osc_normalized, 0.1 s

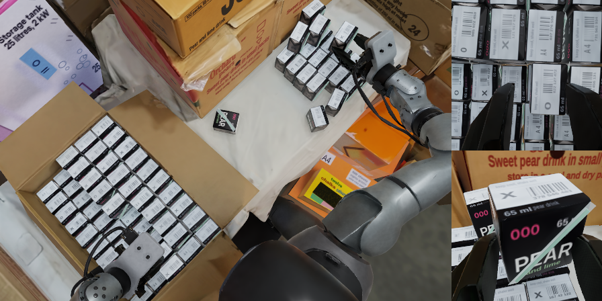R 188 -473 145, 92 -25 -29, -26 -97 1, 44. L 223 119 154, -6 -48 -87, -100 9 2, 33. Camera 155 -19 854, 12 -15 -98, -78 -63 0

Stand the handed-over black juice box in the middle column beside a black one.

[0.071, 0.189, 0.006, -0.020, -0.043, 0.050, 0.17, 0.023, -0.056, 0.028, -0.018, -0.025, 0.031, 0.20]
